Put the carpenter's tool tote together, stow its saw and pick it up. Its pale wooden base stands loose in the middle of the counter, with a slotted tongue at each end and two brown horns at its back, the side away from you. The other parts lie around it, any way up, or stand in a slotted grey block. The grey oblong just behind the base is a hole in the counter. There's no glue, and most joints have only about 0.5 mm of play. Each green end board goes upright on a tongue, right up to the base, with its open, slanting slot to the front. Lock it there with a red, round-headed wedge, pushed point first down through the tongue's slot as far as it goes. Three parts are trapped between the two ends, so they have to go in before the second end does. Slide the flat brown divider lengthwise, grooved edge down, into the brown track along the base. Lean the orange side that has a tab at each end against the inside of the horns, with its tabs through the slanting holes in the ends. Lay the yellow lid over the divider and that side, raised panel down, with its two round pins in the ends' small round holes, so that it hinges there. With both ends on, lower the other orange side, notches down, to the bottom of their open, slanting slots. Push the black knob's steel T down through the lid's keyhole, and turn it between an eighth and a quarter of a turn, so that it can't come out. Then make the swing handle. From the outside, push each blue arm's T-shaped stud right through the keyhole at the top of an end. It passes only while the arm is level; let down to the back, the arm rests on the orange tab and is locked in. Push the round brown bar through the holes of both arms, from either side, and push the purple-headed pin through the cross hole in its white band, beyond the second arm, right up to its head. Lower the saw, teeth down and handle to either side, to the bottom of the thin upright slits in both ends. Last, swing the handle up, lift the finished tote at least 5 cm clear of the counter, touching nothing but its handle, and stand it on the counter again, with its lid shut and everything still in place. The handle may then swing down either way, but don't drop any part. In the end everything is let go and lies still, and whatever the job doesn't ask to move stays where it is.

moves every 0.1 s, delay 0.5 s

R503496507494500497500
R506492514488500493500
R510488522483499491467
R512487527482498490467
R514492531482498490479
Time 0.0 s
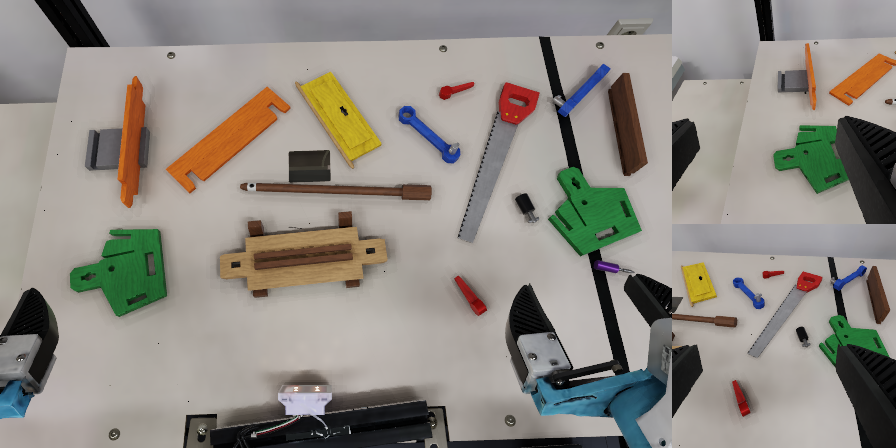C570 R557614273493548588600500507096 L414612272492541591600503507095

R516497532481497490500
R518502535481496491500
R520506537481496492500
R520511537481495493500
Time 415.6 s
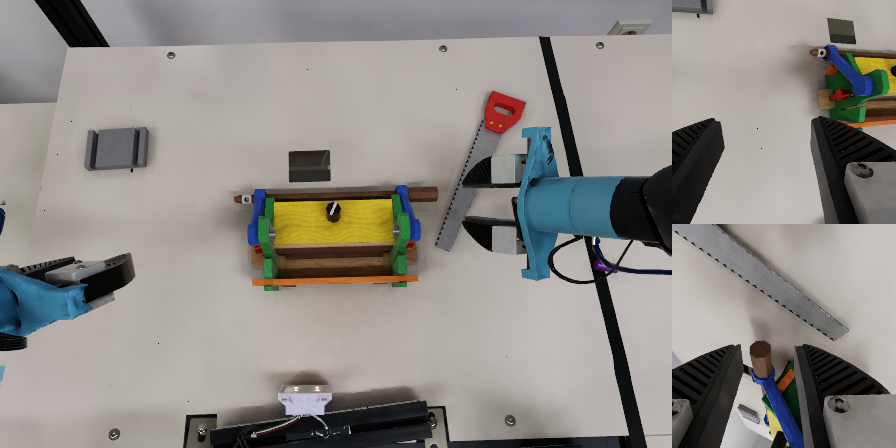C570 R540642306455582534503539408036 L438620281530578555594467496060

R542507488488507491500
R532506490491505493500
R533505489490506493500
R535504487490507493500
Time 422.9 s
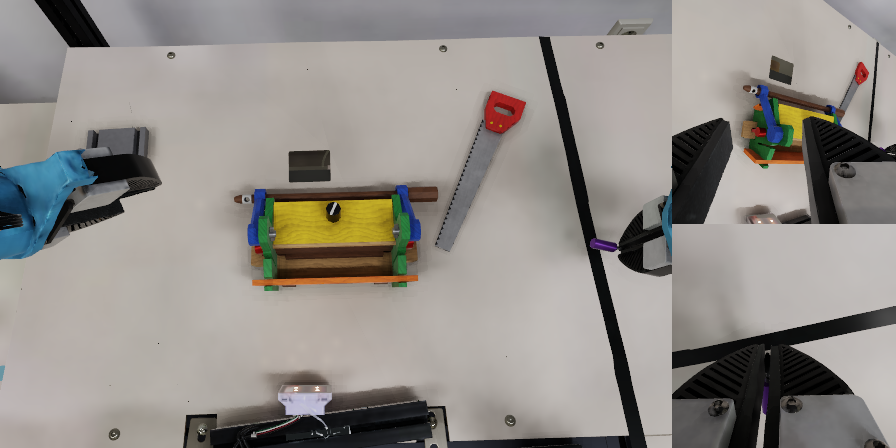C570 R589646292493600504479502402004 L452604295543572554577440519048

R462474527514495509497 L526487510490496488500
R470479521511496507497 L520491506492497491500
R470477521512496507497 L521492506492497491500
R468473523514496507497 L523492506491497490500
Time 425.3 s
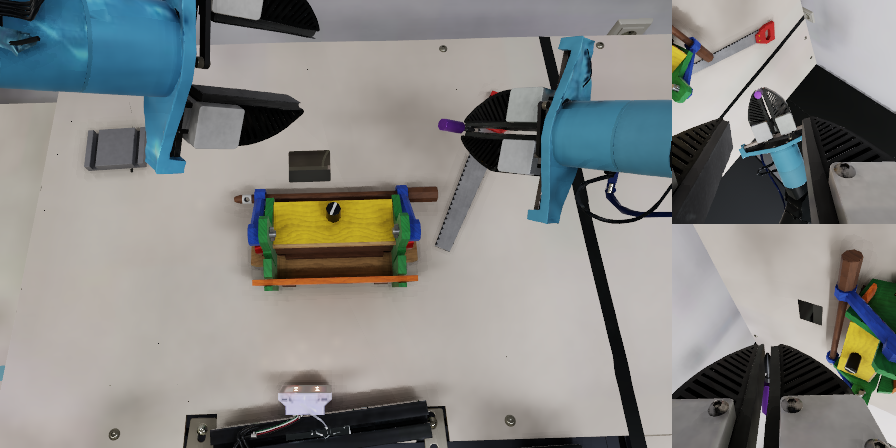C570 R532613316443569544488546412004 L493582311571560536525430567048

R483471500508499507497 L504502497
R485472500508499506497 L503502498
R487475499507499505497 L503502498
R490478500507499504497 L503502498
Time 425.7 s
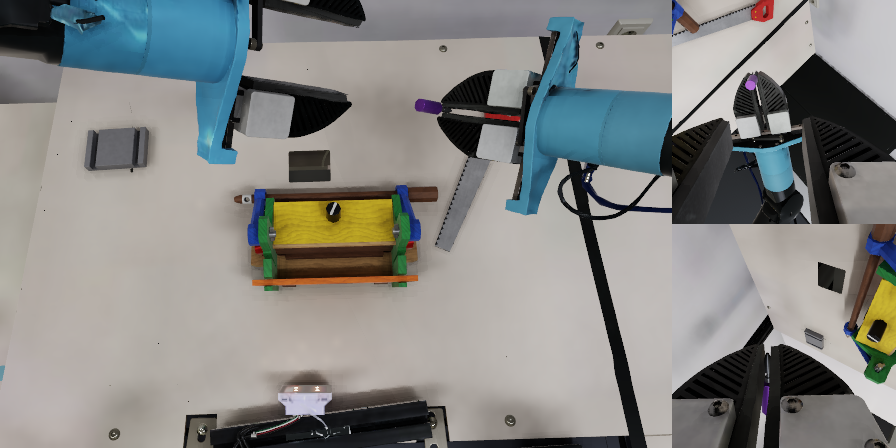C570 R524605317435559548486552416004 L502581311575558531519436575048

R491479500507499504497 L503502498
R491479500506500504497 L502502498
R491479500506500504497 L501501499
R491480500506500504497
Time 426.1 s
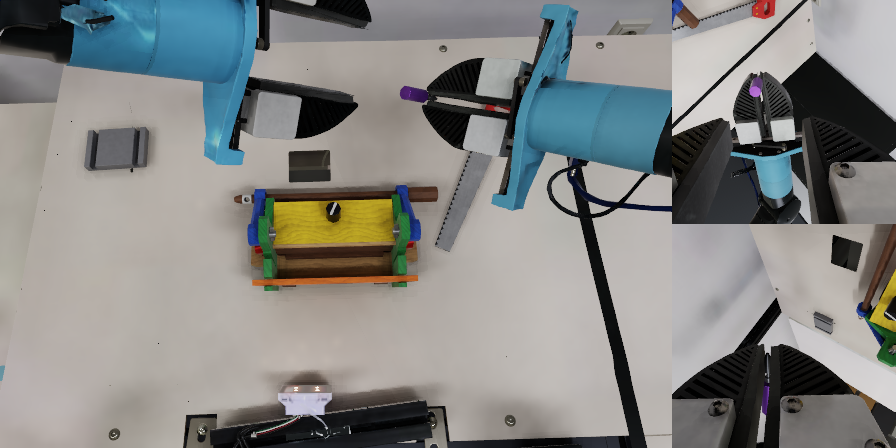C570 R520600317431553549484555418004 L502581311575558530518437576048

R494482500505500504497
R496484500505500503497
R497486499504500502497
R497488499504500501497
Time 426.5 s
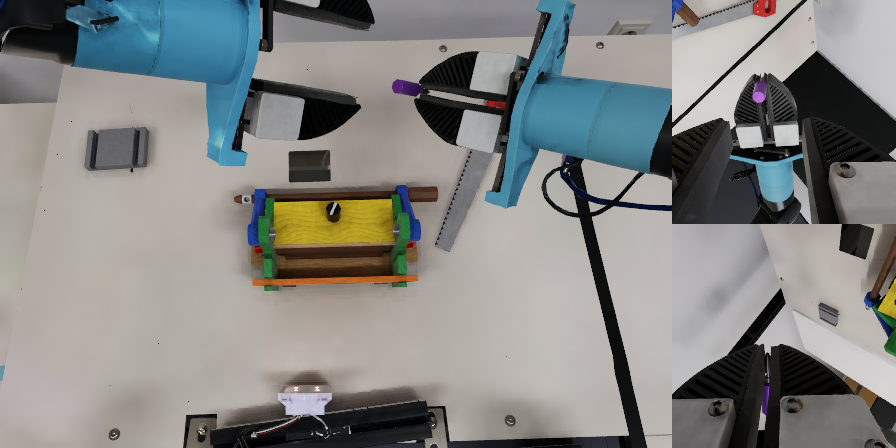C570 R518597316429550550483557419004 L503582311576558530518438576048

R498488499504500501497
R498488499504500501497
R498490500503500501497
R498493500
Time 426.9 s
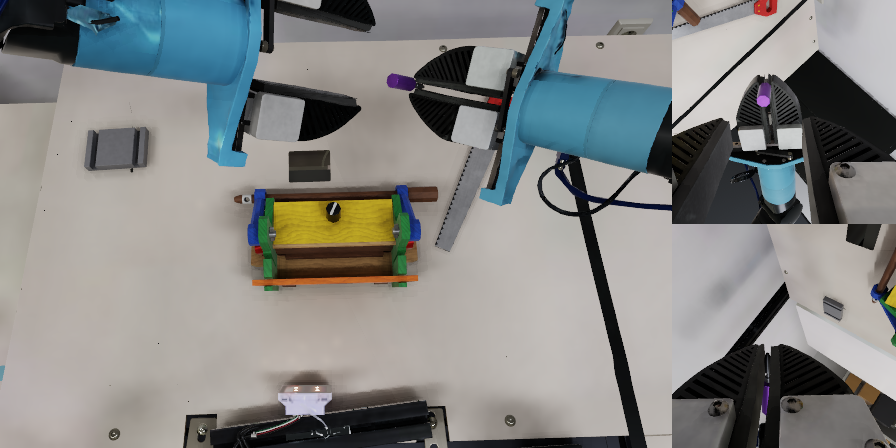C570 R516596317428548551482558420004 L503582311576558529519438576048

R499496501
R500497501
R500498501
R500498501
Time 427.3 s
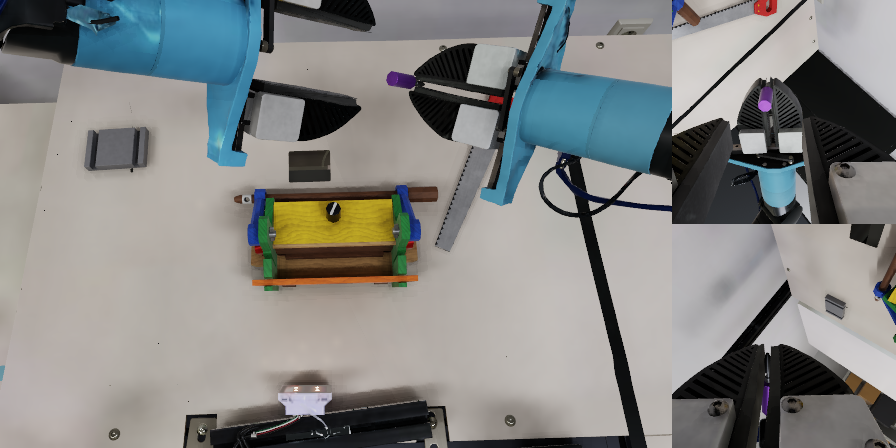C570 R516594316428546551482559421004 L503582311576558529519438576048

hold
hold
hold
hold
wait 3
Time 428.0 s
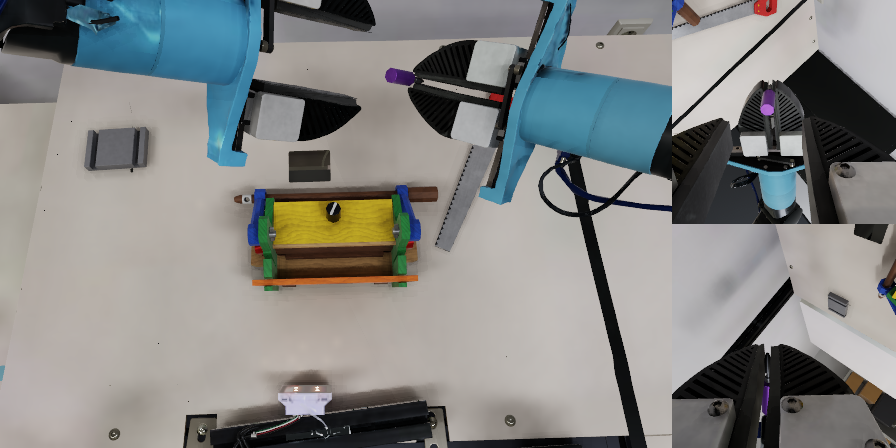C570 R516593316428546552482560422004 L503582311576558529519438576048

L508506502500500500484
L514511504500500500484
L517512505501500500491
L516511507
L513509507
L510508507
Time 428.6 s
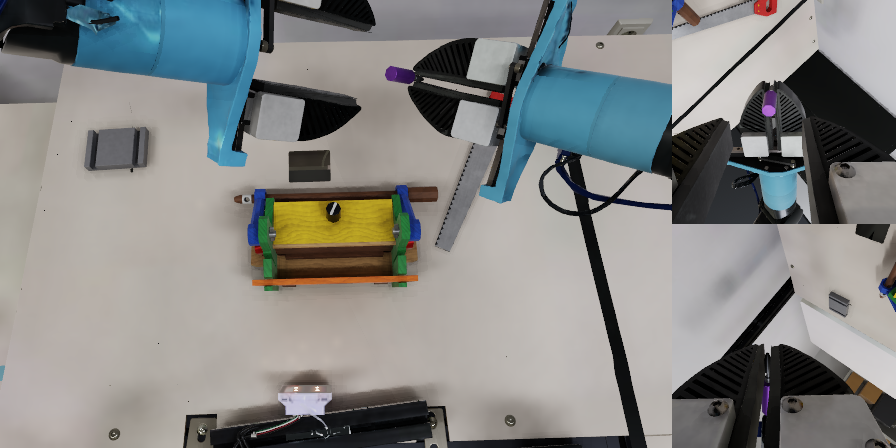C570 R516593316428545552482560422004 L503582311576558529519438576045

L509506506
L508505506
L508504505
L508504506
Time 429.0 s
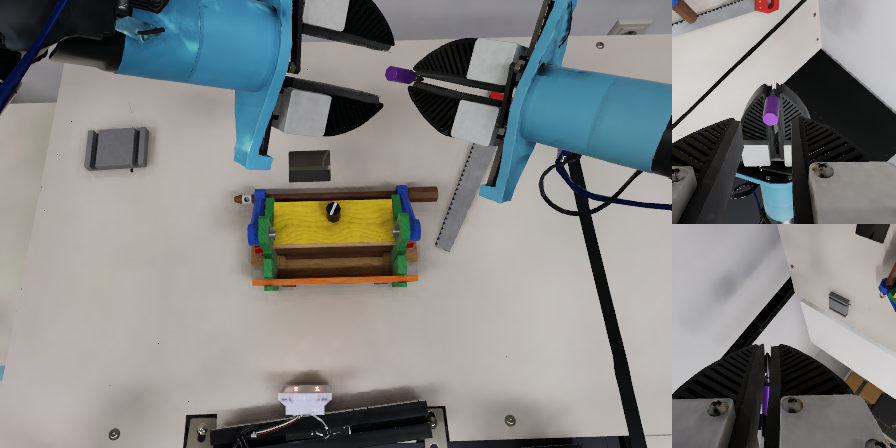C570 R516593316428545552482560422004 L508585312576559528520438576033

L506502505
L504501504
L502499504
L501498503
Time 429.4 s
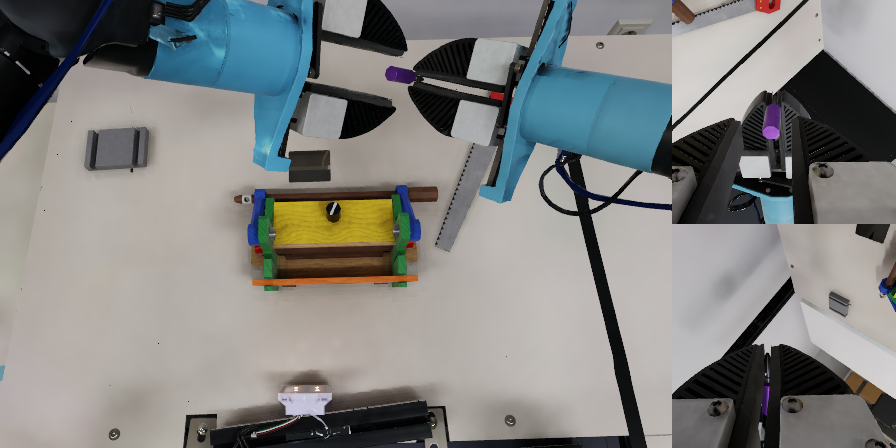C570 R516593316428545552482560422004 L511588313576559528520438576033

L501499503
L501499503501499500468
L500499503501499500468
L500500502501499500482
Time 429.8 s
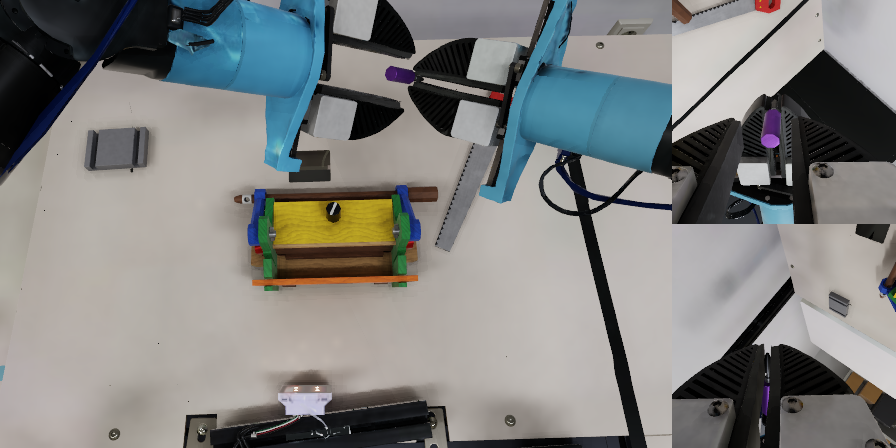C570 R516593316428545552482560422004 L513589313576559528520438576033

L499501501500499500490
L499501501500499500490
L499501501500500500490
hold
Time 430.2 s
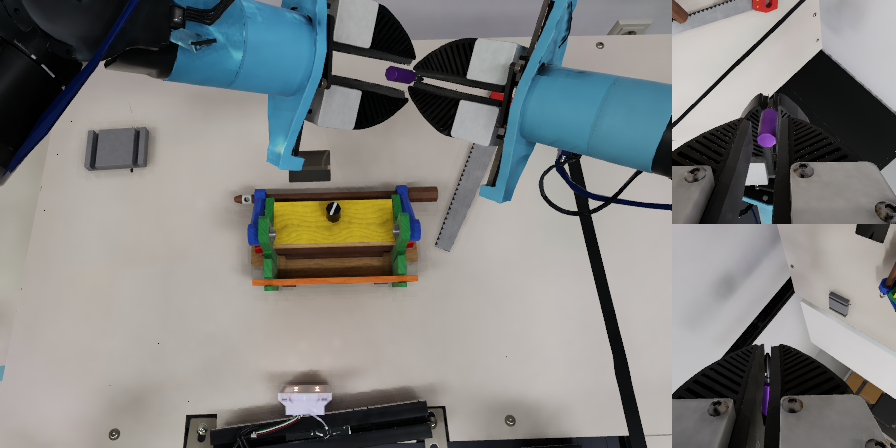C570 R516593316428545552482560422004 L513589313576558528519438576015

hold
hold
hold
R500500500500500500515
R500500500500500501515
R500500500500500500511
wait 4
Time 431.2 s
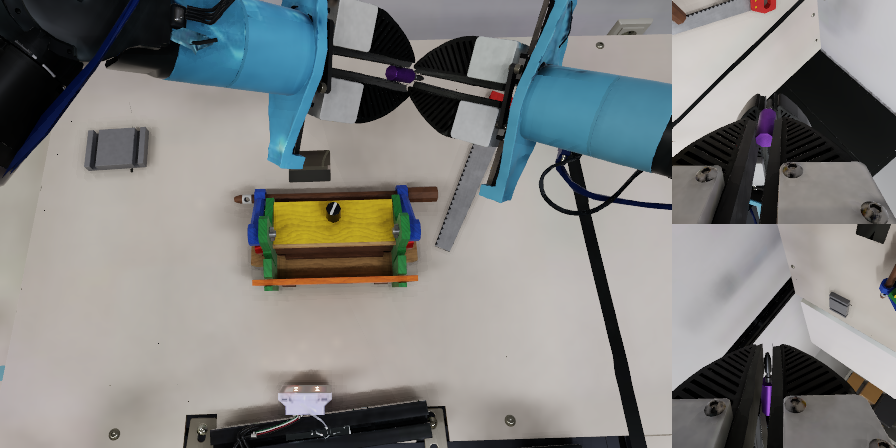C570 R516593317428545552481560422011 L513589314576558529519437575012

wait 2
R509495492
R519490485
R522489483
R518492482
R516509482493503501540 L487501492501498507490
R516524481489507502540 L473501485502497513490
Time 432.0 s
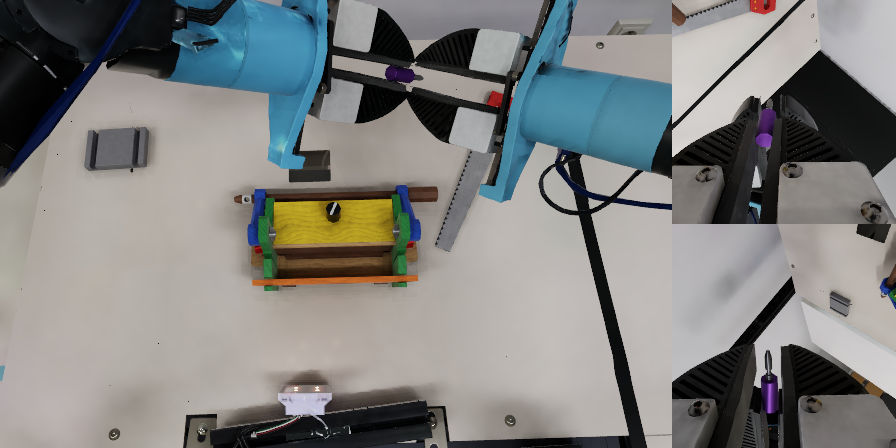C570 R516592317428545552481560422017 L513589314576558529519437575011

R511525486490507502530 L475500488502497511490
R507531488489507502511 L473508489501495513490
R505535491488509502500 L472518491500494514490
R505533493489508501500 L473521492500494513490
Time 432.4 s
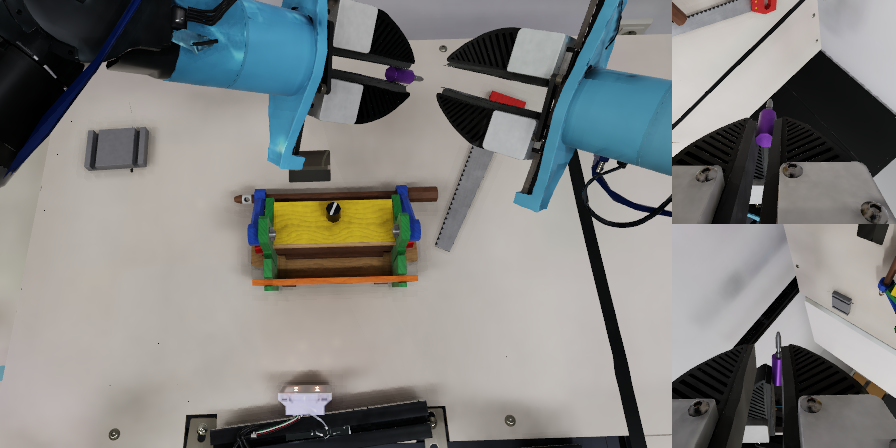C570 R522588313428544554480561424024 L513589314576558529520437575011

R507536492488509501500 L471524494500494514490
R507537489489509500500 L470525494501493515490
R506535489489509500500 L472524495501493514490
R504525492493506500500 L470526496502493514490
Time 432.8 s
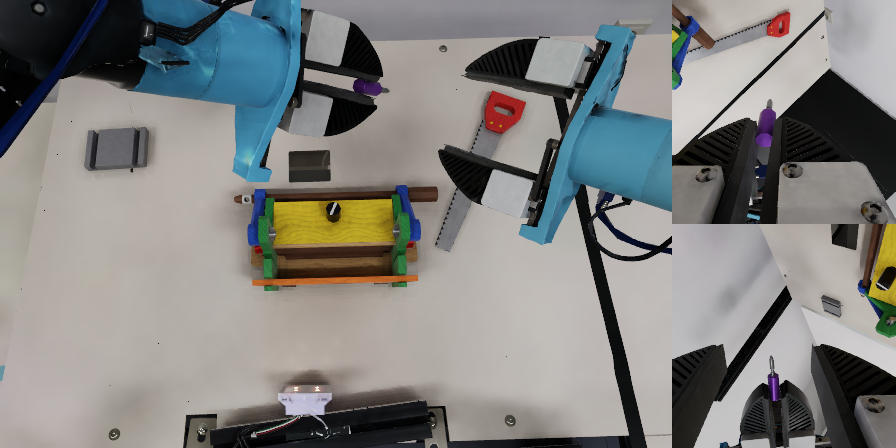C570 R525595308431548554473552419060 L505591311567567532525439575011

R503513496496503500500 L470527497503494514490
R502506498 L470526499504494513490
R501504499 L471526500504495513490
R501504498 L471527500505495513490
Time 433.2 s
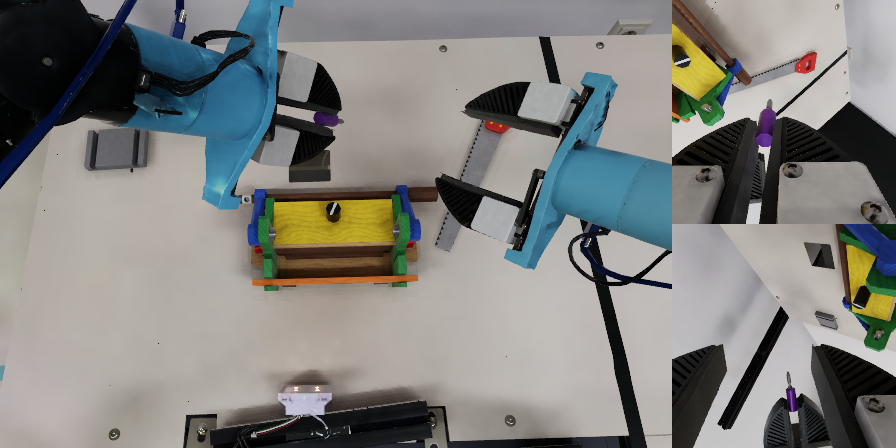C570 R527605305435554554464541416060 L495600308553577535530445578011

R501504498 L473527500505496513490
R501503499 L475529499505497512490
R501503499 L477530500505498512490
L480528500505499510490
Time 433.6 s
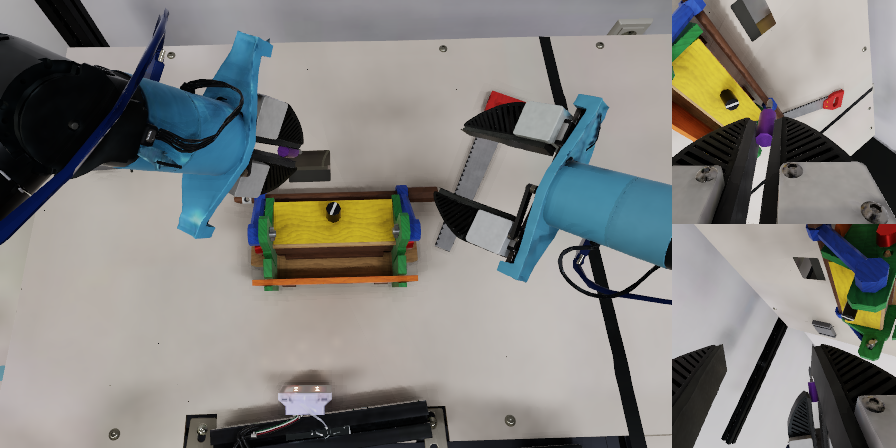C570 R527609304437556554462538416060 L485610306538585537535450580011

L487518501504500507490
L491514502504501505490
L494512502503501504490
L495513501503501503490
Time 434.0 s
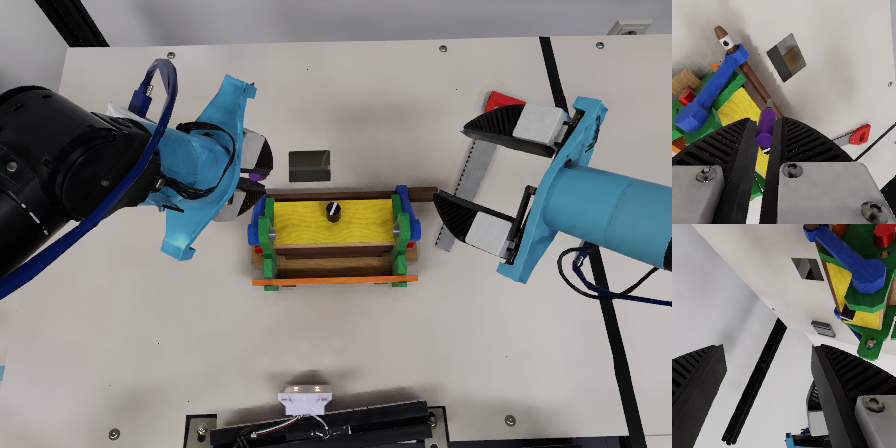C570 R527610304437556554461537416060 L476621304524589539539455580011

L496513501502501503490
L497512502502501503490
L498510502502501502490
L499510502
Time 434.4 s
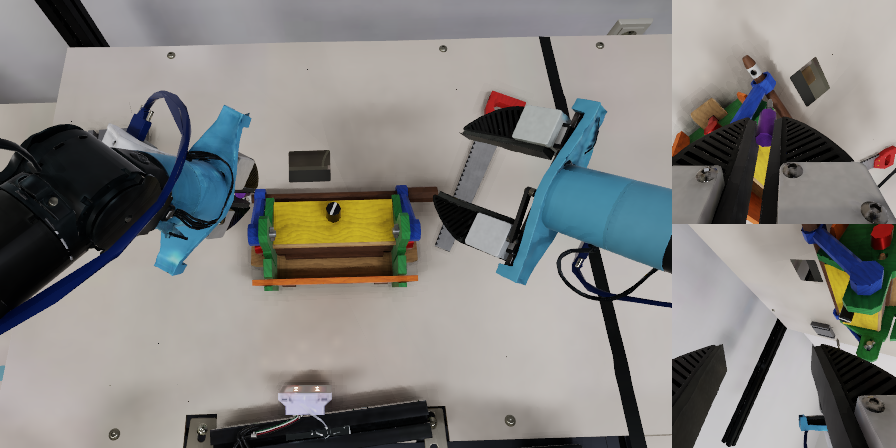C570 R527610303437556554461537416060 L471629303516590540543457580011

L498510502502501502490
L498510502502501503490
L498509502502500503490
L499506502
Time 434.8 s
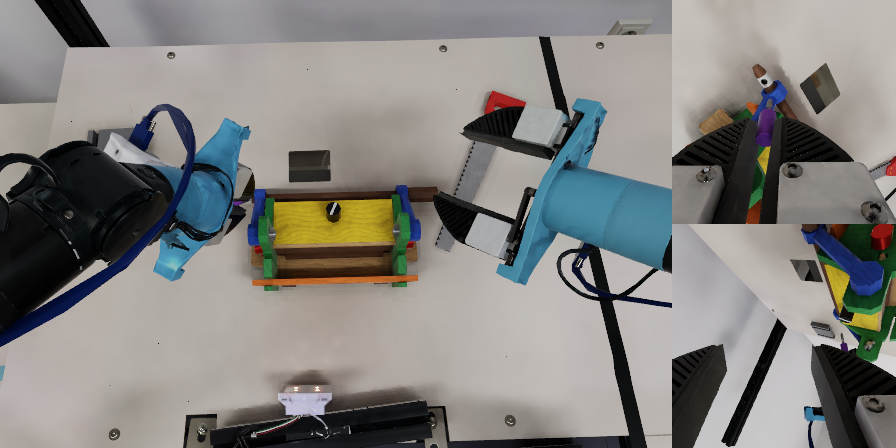C570 R527610303437556554461537416060 L469633303514591540545458579011

L500503502
L501501502
L501501502
L501501502
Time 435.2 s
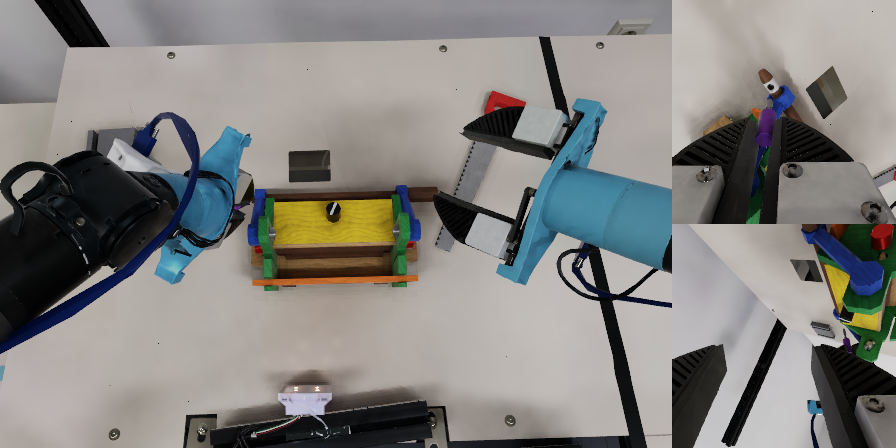C570 R527610303437556554461537416060 L469636303512591540546459579011

hold
hold
hold
hold
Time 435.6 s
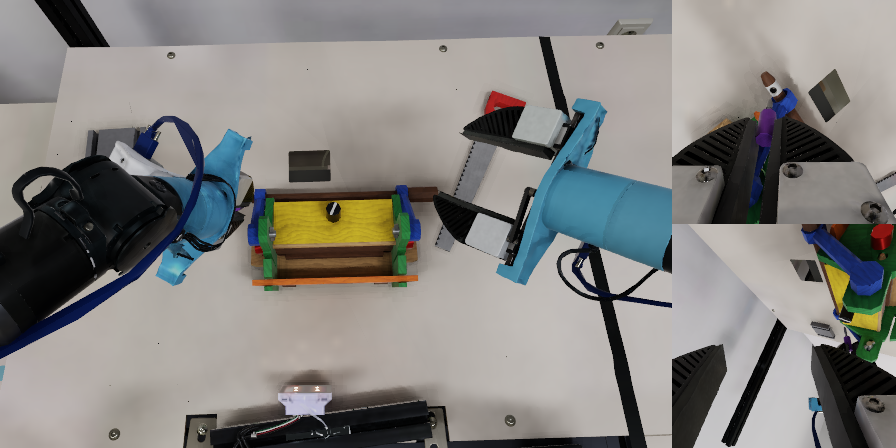C570 R527610303437556554461537416060 L468637303511591541546459578011

L500503501
L500505502
L500507503
L500507504501500501490
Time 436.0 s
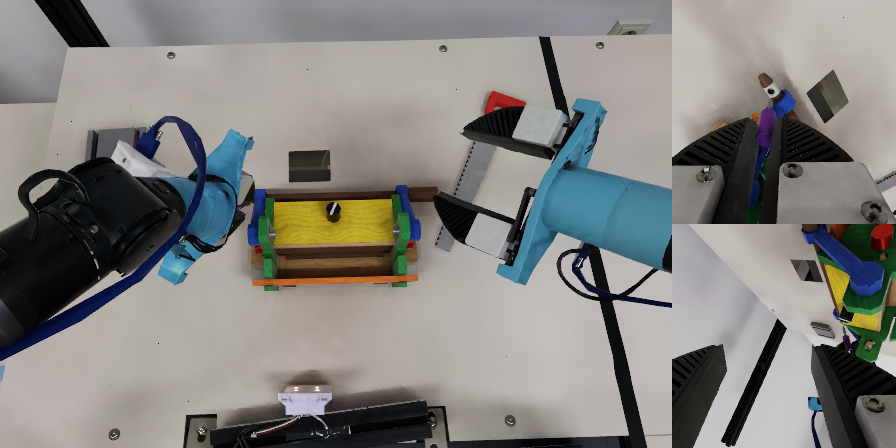C570 R527610303437556554462537416060 L469637303511590542547458578011

L499504504
L499502503
L499500501
hold
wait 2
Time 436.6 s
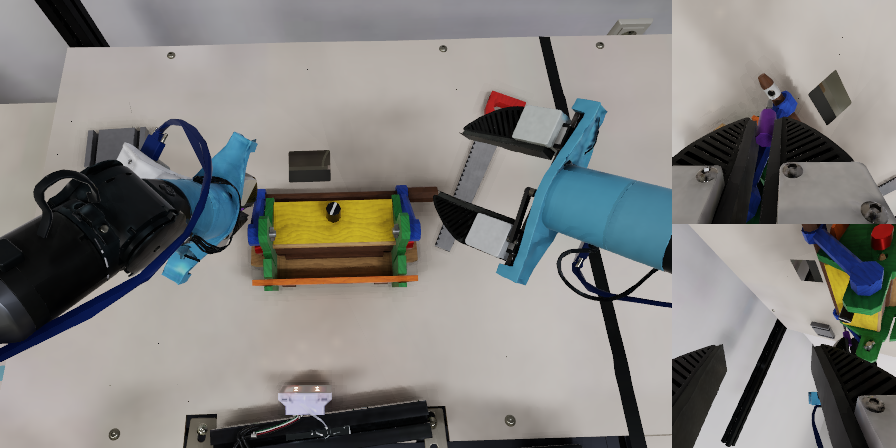C570 R527610303437556554462537416060 L469639304511590542547458578011

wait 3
L499500501
L500502502
L499503503
L499505503
L499506503
L499506503
L499507504
L499508504
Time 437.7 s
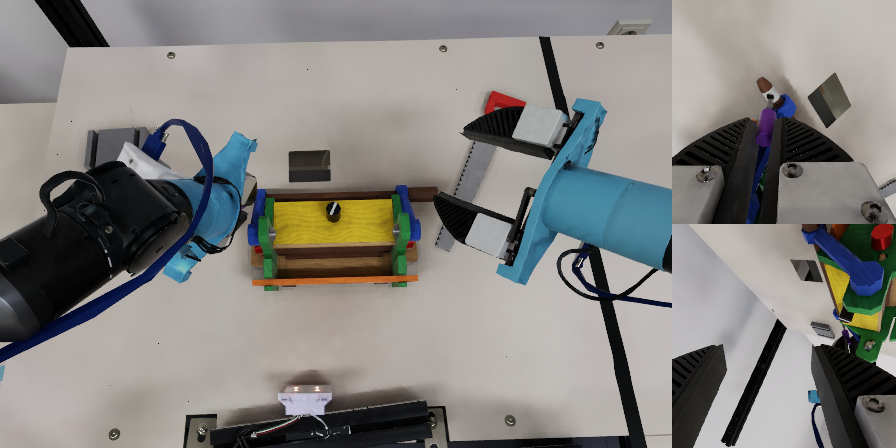C570 R527610303437556554462537416060 L469640305510590543547458577011

L499507504
L499507504
L500508504
L499508503
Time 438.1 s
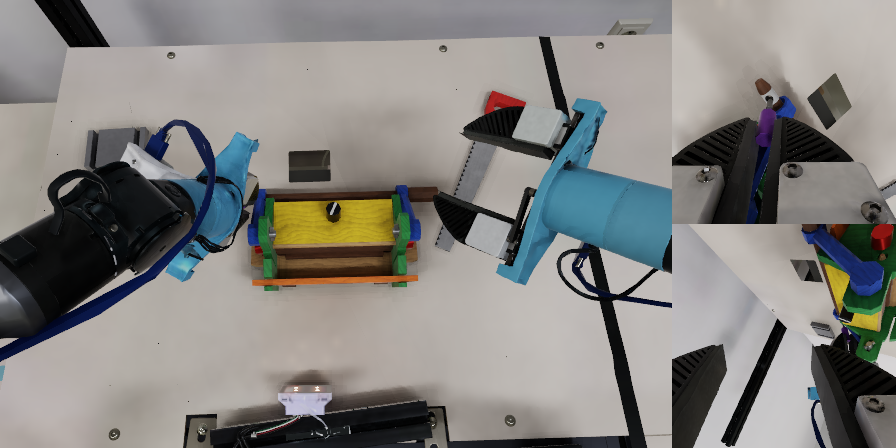C570 R527610303437556554462537416060 L469641305510590543547458577011

L499509504
L498509504
L498508504
L498506502
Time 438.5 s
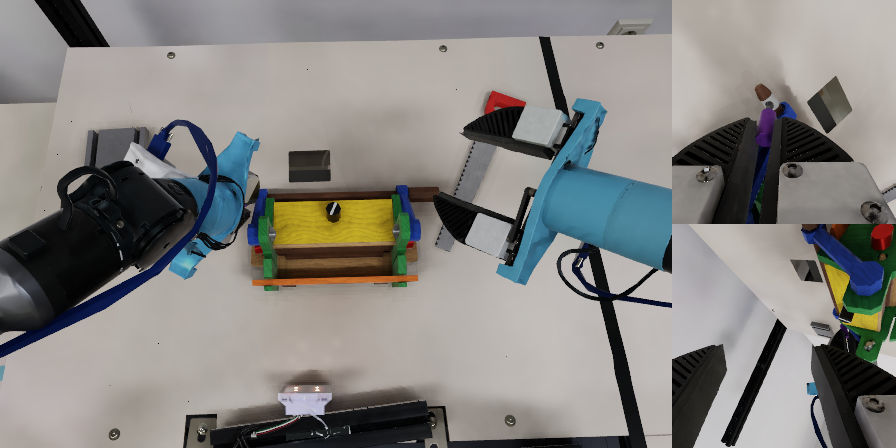C570 R527610303437556554462537416060 L469643306511590543547457578011

L498504501
L498503500
L499502500
L499502500
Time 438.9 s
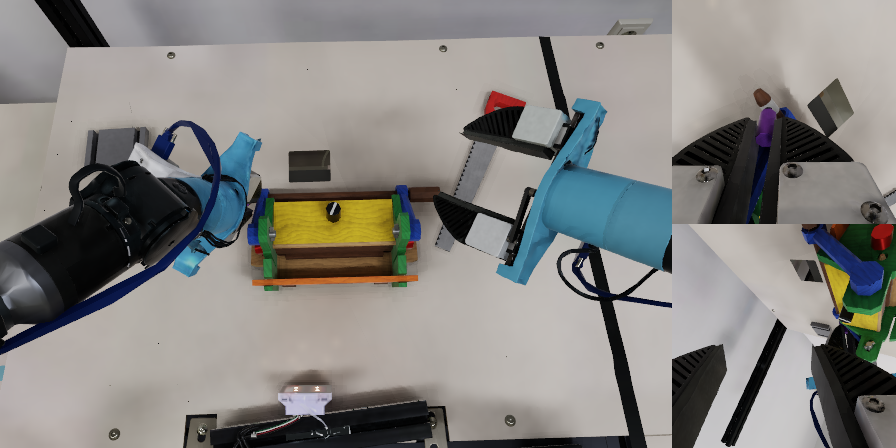C570 R527610303437556554462537416060 L469645308511590543546457578011

L499502500
L499502500
hold
hold
hold
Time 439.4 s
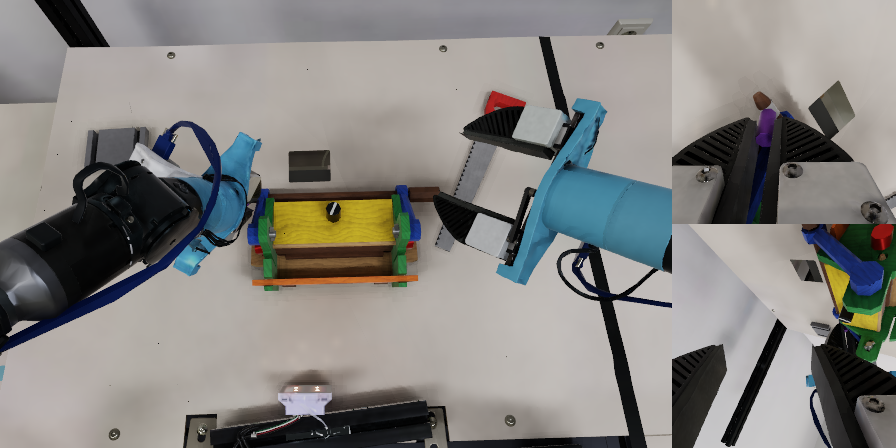C570 R527610303437556554462537416060 L469645308511590543546457578011

R504510503499497492500 L499501500499499501518
R508520506499493485500 L499501500499499501518
R513526510499491480500 L499501500499499501514
R516528512499490478500 L500497500
R517527513499489477524 L499486495
R518526514500488477524 L498476491
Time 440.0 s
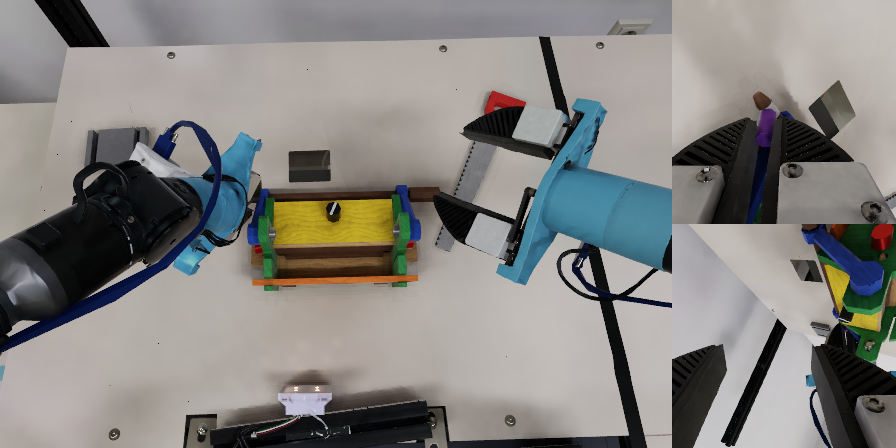C570 R527610303437557553462538415060 L469645308511590543547458577013

R519524515500488477514 L497472490
R520523516501487478500 L499472490
R520522517501487478500 L502481493
R521521518501487478500 L503488495
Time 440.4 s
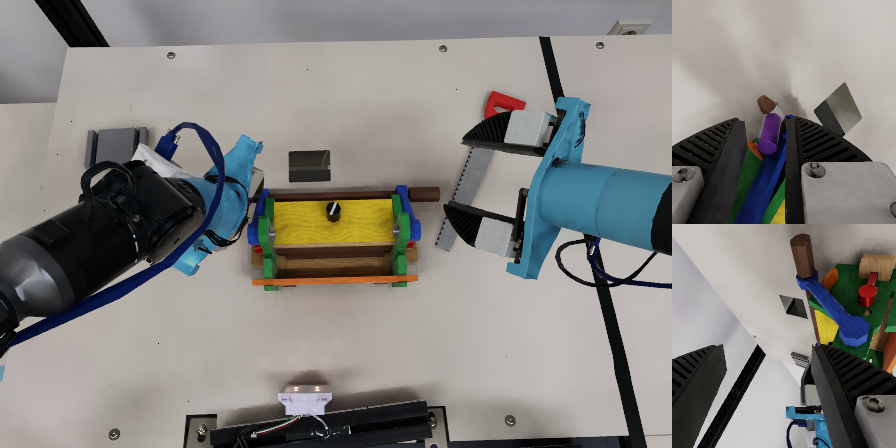C570 R531619305446570547479542412065 L468647308509590542548459578028

R521519520502486478500 L504492497
R521517521502486478500 L505493498
R521515523503486478500 L505493498
R520514524503486478500 L505493498
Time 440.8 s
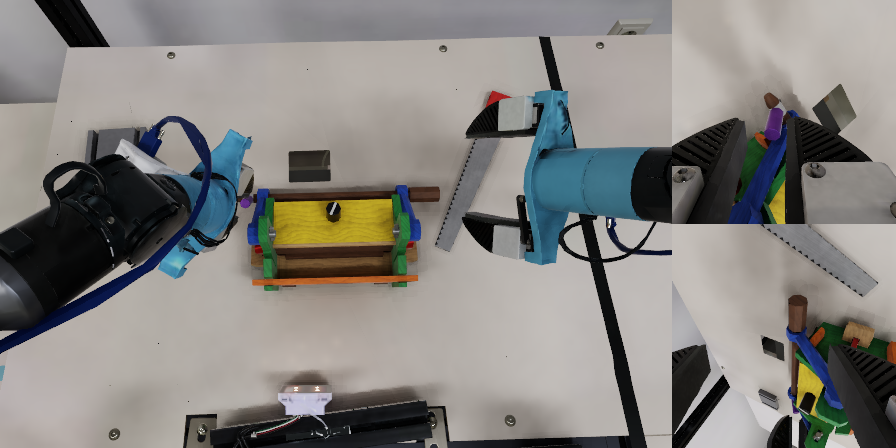C570 R537627308458582539502544410084 L466641306507591542547460579028

R520513525503485478500 L504494499
R519512526503485478500 L503497499
R518510528504485479500 L501499499
R518509530504485479500 L500500499
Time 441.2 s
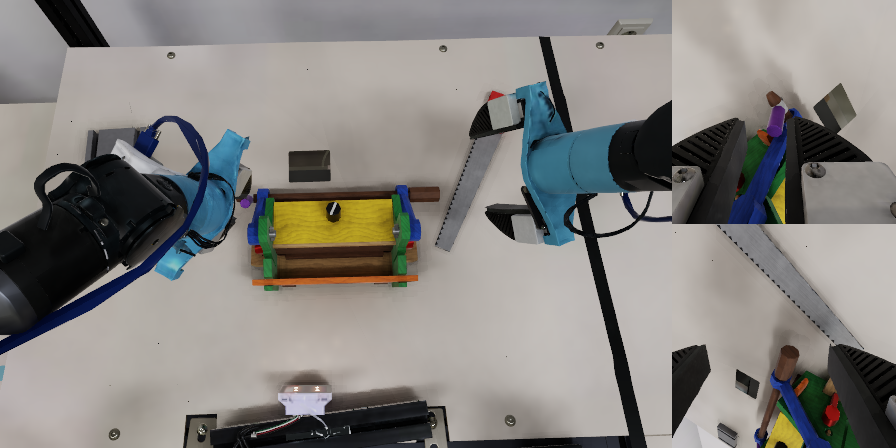C570 R543633313472590535526541413084 L466640305507591541547460579028

R517508532504484479500
R515507533504484479500
R513506533505483479500
R512505534505483480500
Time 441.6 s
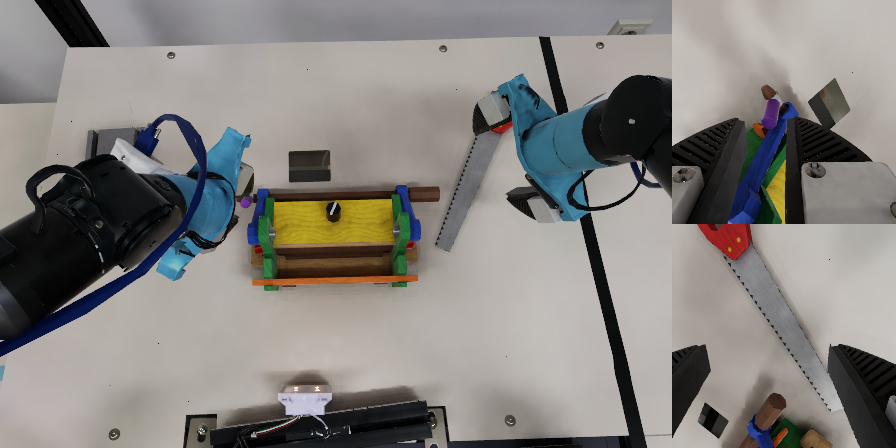C570 R550638319488594533548534419084 L467638305509590542547459578028

R510505536505484481500
R508504535504485482500
R505503528504488486500
R503503524503490489500
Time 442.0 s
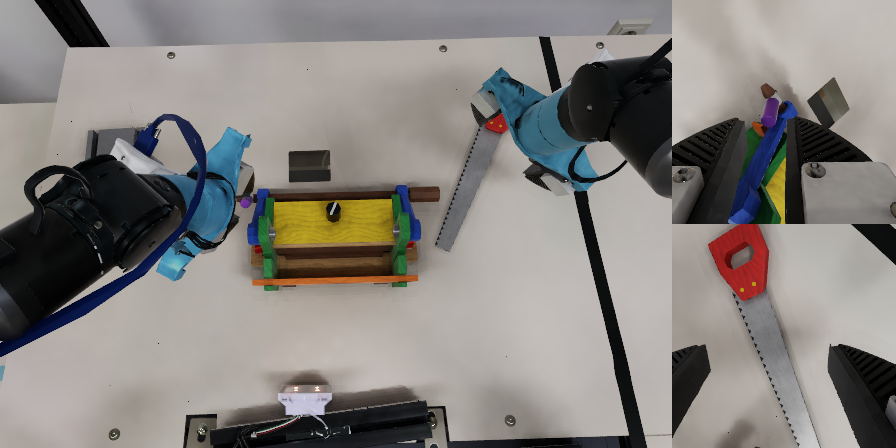C570 R555642328504594535568524430084 L467638305509590542547459578028

R502503521503492492500
R501503519503493493500
R500502517502494494500
R500502516502495495500
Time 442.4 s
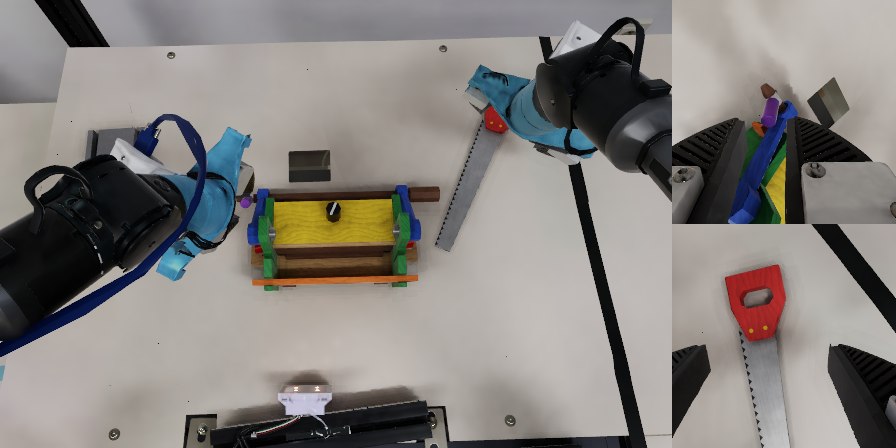C570 R559644337515590540582511444084 L467638305509590542547459578028

R500502515502496495500
R500502514502496496500
R500502514502496496500
R499500512502497497500
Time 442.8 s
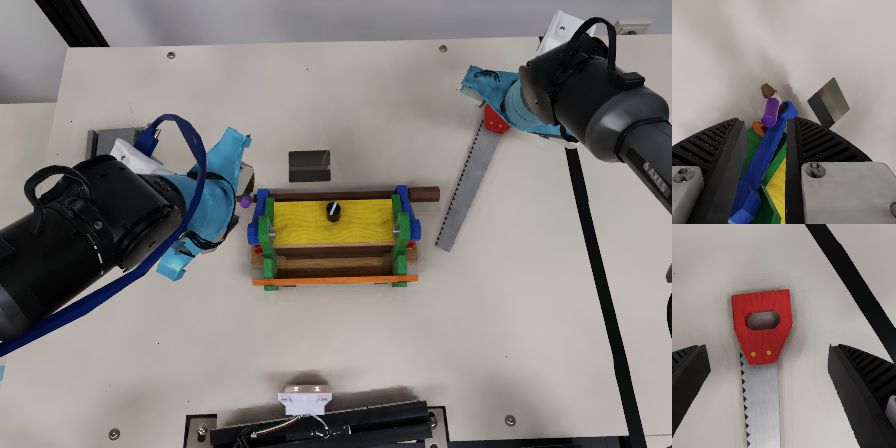C570 R560646342520588543587504451084 L467638305509590542547459578028

R498499509502497498500
R498498507
R498498507
R498499506
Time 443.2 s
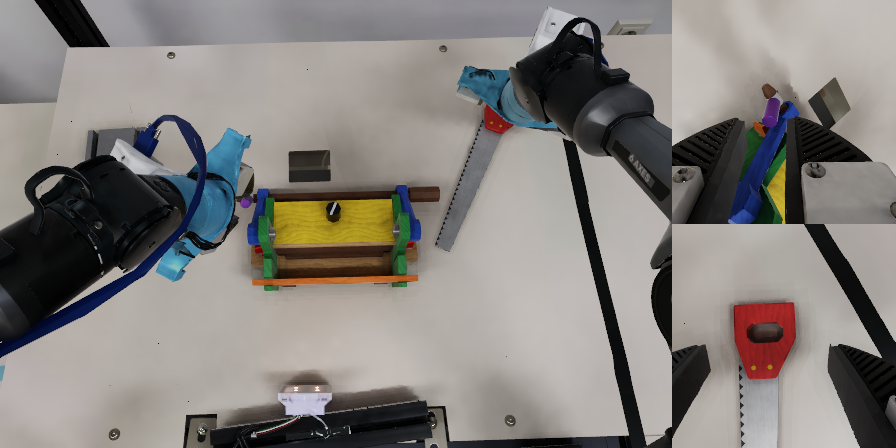C570 R561647345522587544589500455084 L467638305509590542547459578028

R499499506
R499499505
R499499503
hold
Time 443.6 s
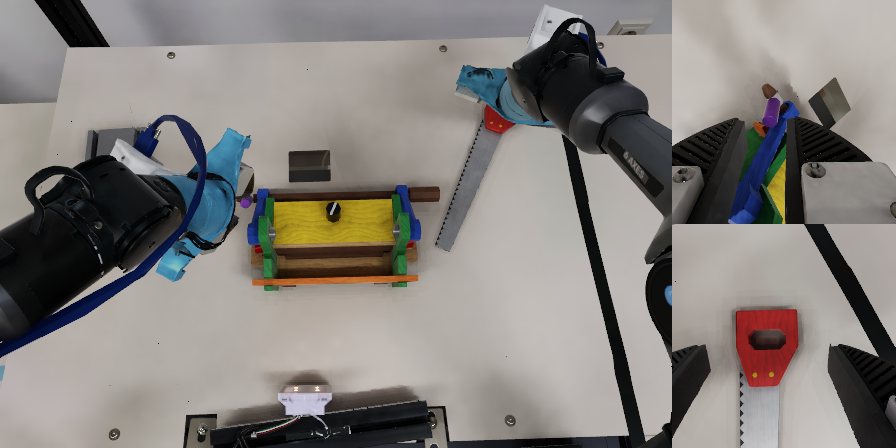C570 R561648346523586545590499456084 L467638305509590542547459578028

hold
hold
hold
R502508504500500500492
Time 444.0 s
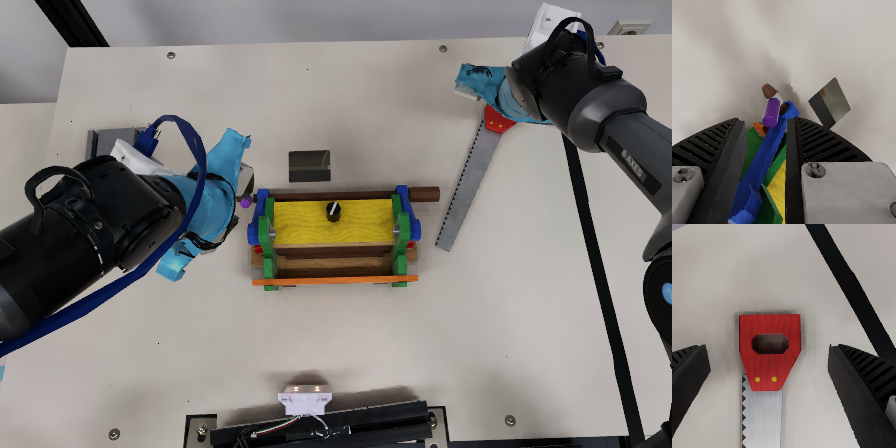C570 R561648347523586546590499457084 L467638305509590542547459578028

R503514507499500500492
R504515507499500500495
R504514506
R506511506
R507509507
R507508506
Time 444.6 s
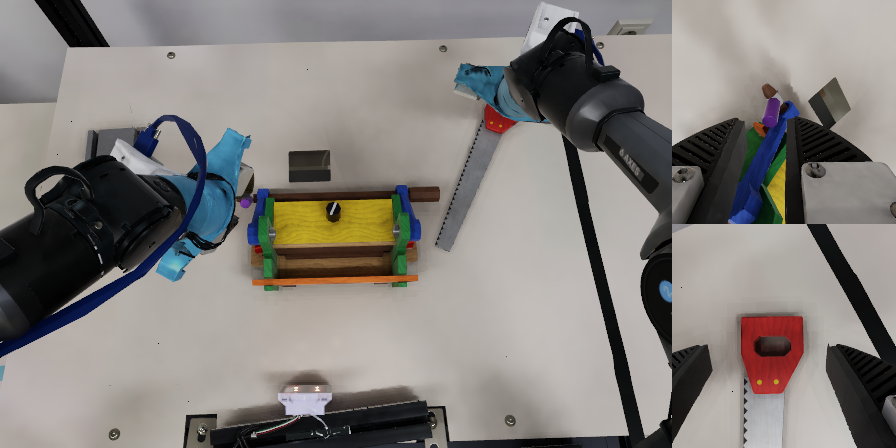C570 R560649348523586546591499458079 L467638305509590542547459578028

R506507505
R506507504
R506507504
R506506504
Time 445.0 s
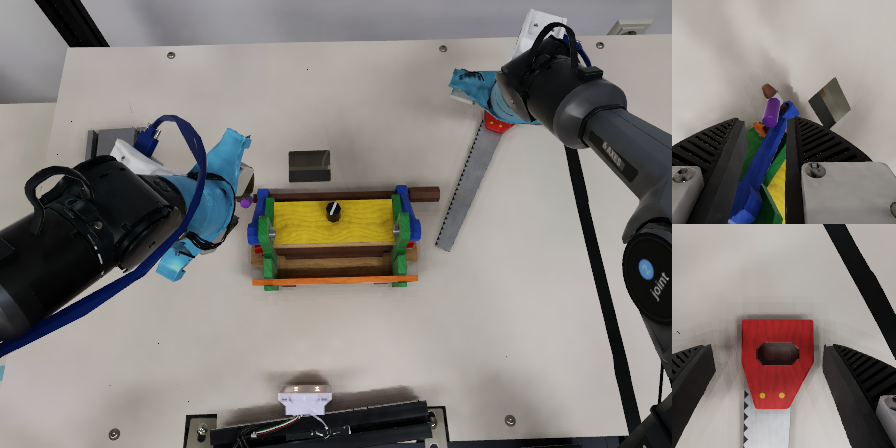C570 R560653350522586546591498459077 L467638305509590542547459578028

R505504502
R505504499
R505504498
R505504498
